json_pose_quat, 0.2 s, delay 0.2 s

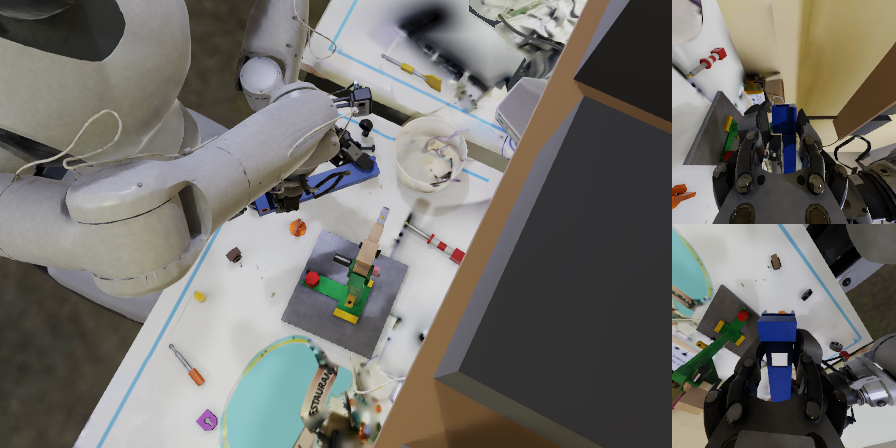R 265 12 207, -17 -20 -97, -72 70 -2, 38. L 378 135 199, 97 -25 0, -1 -2 100, 33. Camera 508 -254 1199, -13 26 -96, 90 44 0
{"right": {"position": [0.265, 0.012, 0.207], "rotation": [0.117, 0.386, -0.913, 0.061], "gripper": 0.038}, "left": {"position": [0.378, 0.135, 0.199], "rotation": [0.556, 0.562, 0.426, 0.440], "gripper": 0.033}}

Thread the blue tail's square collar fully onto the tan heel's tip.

{"right": {"position": [0.266, 0.011, 0.205], "gripper": 0.000}, "left": {"rotation": [0.555, 0.563, 0.426, 0.440], "gripper": 0.048}}
